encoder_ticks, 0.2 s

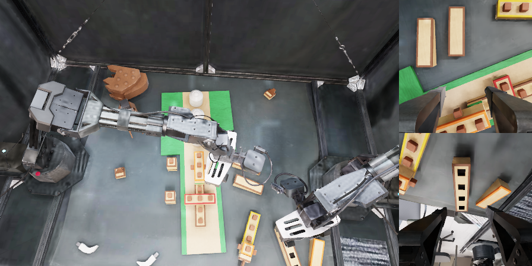R joints 34 -18 43 14 61 97, -181 -284 109, -23 -6 -97, 33 -94 -2, 58. L joints 1 30 -21 -2 67 15, -12 -80 119, -6 -24 -97, -97 26 0, 47. Camera -260 -17 867, 44 2 -90, 8 -100 1
2434,1838,2539,2211,2741,3152,58,2054,2389,1813,2020,2805,2216,47

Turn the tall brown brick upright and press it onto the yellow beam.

2424,1883,2539,2236,2713,3128,58,2054,2385,1812,2019,2806,2216,47
